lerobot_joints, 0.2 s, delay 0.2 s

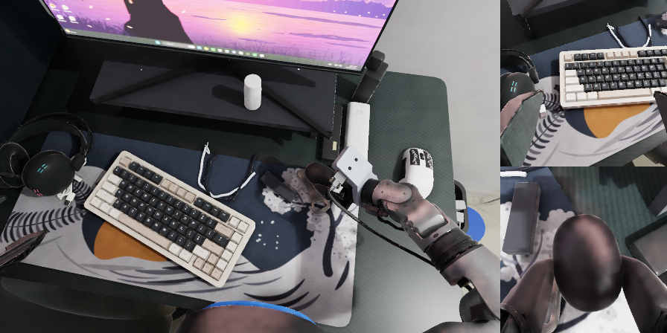R joints -57 -73 61 -1 62 18 26, 327 -119 43, 43 65 -62, 83 -56 0, 46. L joints 42 67 89 -7 -40 50 -85, 163 338 225, 71 -42 -57, -49 -87 3, 82. Camera 90 11 670, 37 3 -93, 8 -100 0
{"right_j1.pos": -56.9, "right_j2.pos": -73.0, "right_j3.pos": 60.6, "right_j4.pos": -1.2, "right_j5.pos": 61.8, "right_j6.pos": 17.9, "right_j7.pos": 26.1, "right_grip.pos": 56, "left_j1.pos": 42.0, "left_j2.pos": 67.3, "left_j3.pos": 88.5, "left_j4.pos": -6.8, "left_j5.pos": -40.2, "left_j6.pos": 50.2, "left_j7.pos": -84.7, "left_grip.pos": 100}

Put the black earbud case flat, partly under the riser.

{"right_j1.pos": -56.3, "right_j2.pos": -68.9, "right_j3.pos": 57.8, "right_j4.pos": -9.8, "right_j5.pos": 72.4, "right_j6.pos": 25.9, "right_j7.pos": 2.4, "right_grip.pos": 2, "left_j1.pos": 42.0, "left_j2.pos": 67.3, "left_j3.pos": 88.5, "left_j4.pos": -6.8, "left_j5.pos": -40.2, "left_j6.pos": 50.2, "left_j7.pos": -84.7, "left_grip.pos": 100}
